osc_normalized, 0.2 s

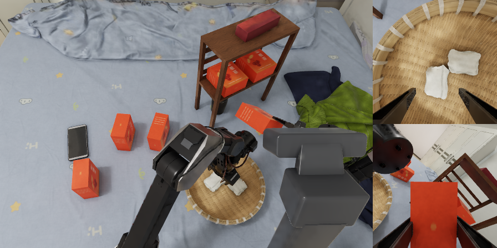R 388 -111 231, 80 52 -30, 54 -42 72, 48. L 287 52 77, 4 3 -100, -71 -70 -5, 67. Camera 0 194 876, 53 -4 -85, -4 -100 2

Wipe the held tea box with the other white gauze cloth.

[0.000, 0.000, 0.000, 0.000, 0.000, 0.000, 0.90, -0.001, -0.003, -0.035, 0.000, 0.000, 0.000, -0.39]
